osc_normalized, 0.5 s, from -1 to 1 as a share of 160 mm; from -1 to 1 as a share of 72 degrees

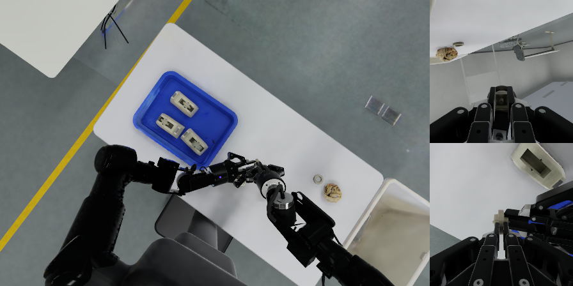R 351 -12 176, 25 25 -94, -71 71 0, 8. L 343 5 144, 72 -63 -29, 69 70 19, 17. Camera 306 148 1003, 3 2 -100, 56 -83 0

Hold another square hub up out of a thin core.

[-0.002, 0.002, 0.000, 0.002, 0.000, -0.001, 0.97, -0.095, 0.088, 0.005, 0.012, 0.066, 0.007, 0.75]
